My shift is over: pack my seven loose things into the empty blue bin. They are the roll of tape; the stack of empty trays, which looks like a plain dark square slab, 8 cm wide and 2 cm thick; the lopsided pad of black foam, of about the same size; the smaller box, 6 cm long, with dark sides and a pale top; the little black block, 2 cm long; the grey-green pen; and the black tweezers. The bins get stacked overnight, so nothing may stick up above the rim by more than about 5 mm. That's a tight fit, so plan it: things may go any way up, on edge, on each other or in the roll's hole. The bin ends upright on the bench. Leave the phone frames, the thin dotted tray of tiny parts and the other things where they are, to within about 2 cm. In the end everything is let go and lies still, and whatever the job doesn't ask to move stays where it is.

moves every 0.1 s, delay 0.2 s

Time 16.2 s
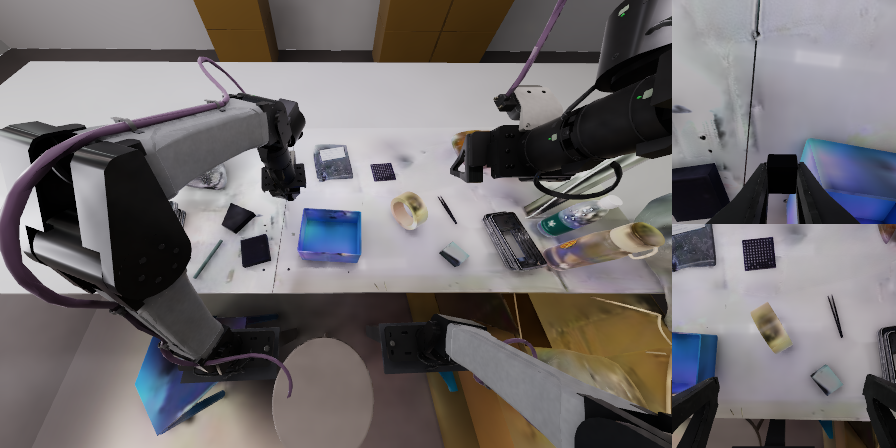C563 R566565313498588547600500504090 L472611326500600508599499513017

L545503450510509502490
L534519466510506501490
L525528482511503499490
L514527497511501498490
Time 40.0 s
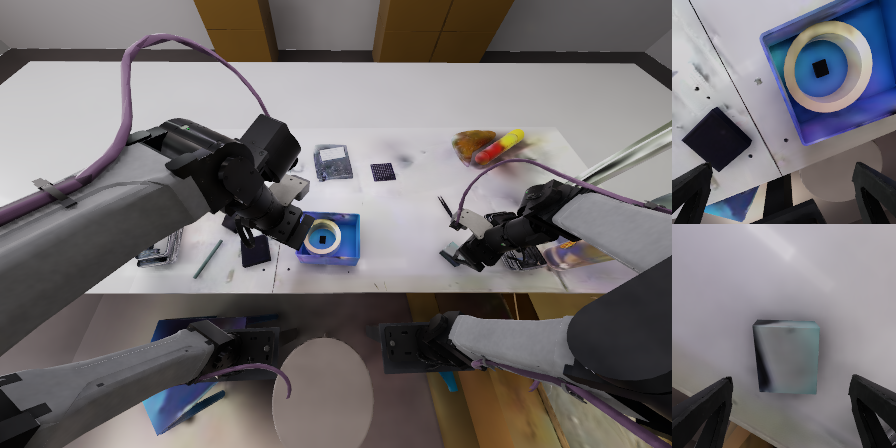C563 R589626296491599511575500566072 L468598297512597520588499453089

R498500499 L471501506520542483500
L471501503519544481500
L471501500519545479500
L471502495516544478500
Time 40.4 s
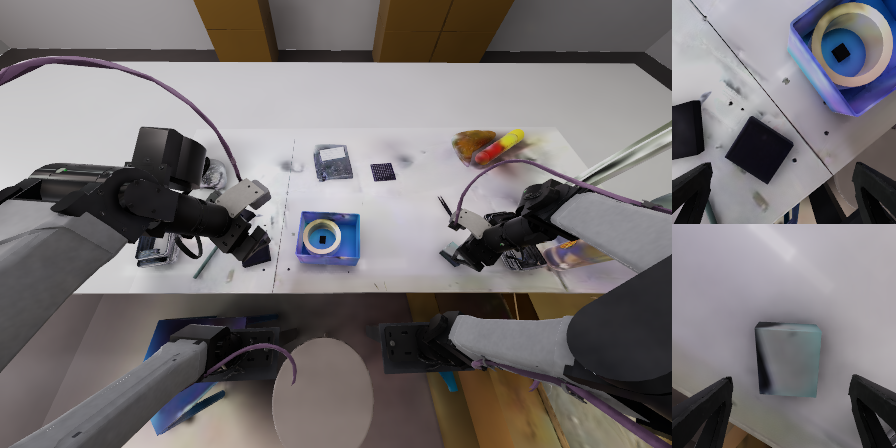C563 R589626296491599511574500567072 L451599298531590529573497432089

L471503492515543477500
L477499495515536479500
L483499495515530482500
L497498496512521486500
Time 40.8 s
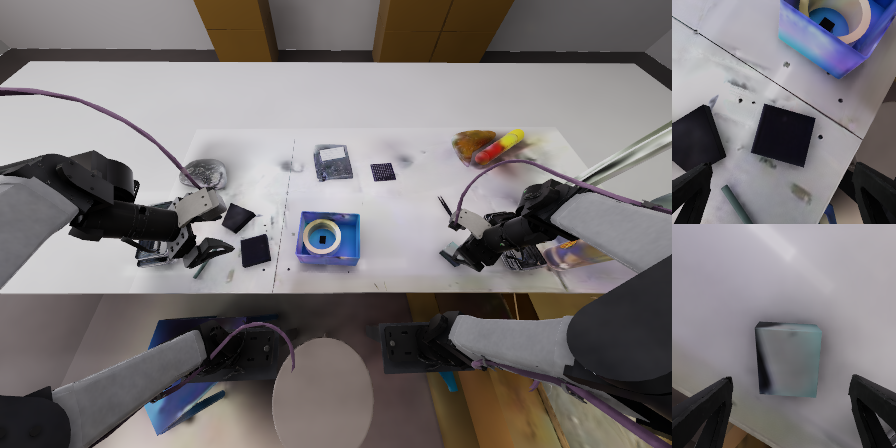C563 R589626296491599511574500567072 L434602297555581522547492412089

L506496497508514490500
L510495500506508492500
L509496502503504492500
L508497503502501493500
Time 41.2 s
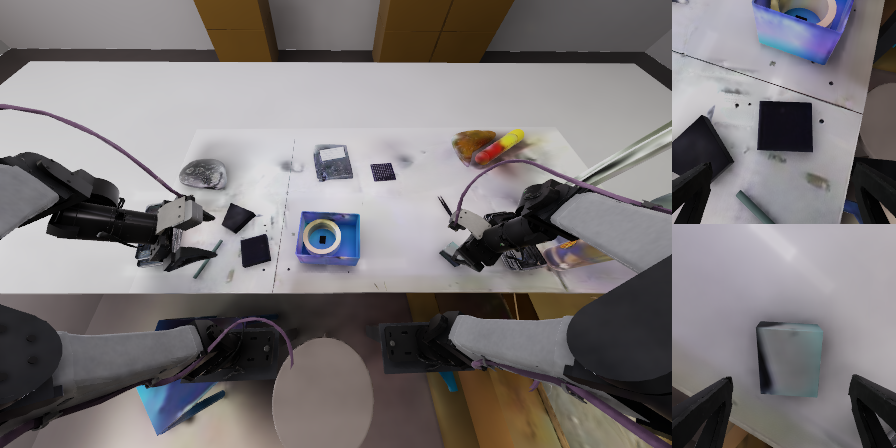C563 R589626296490599511574500567072 L432602295563576517530497405089

L507497504501500493500
L505498503500499494500
L504499502500499495500
L502500501
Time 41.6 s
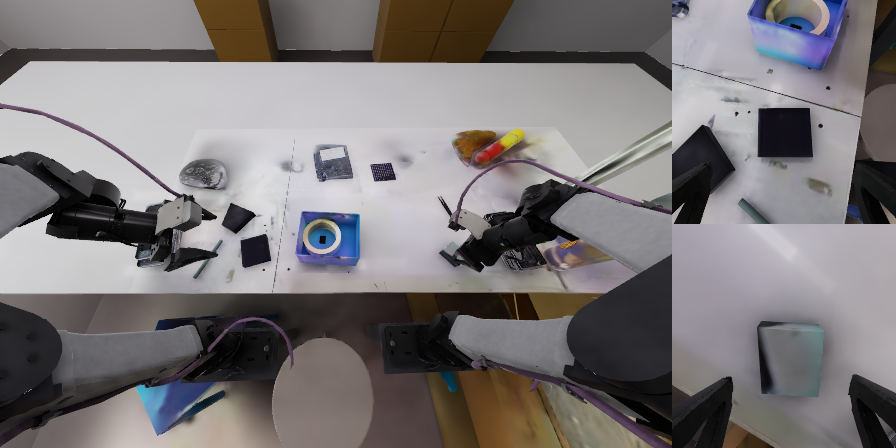C563 R589626296490599510574500567072 L434602295566573517528497404089

hold
hold
hold
hold
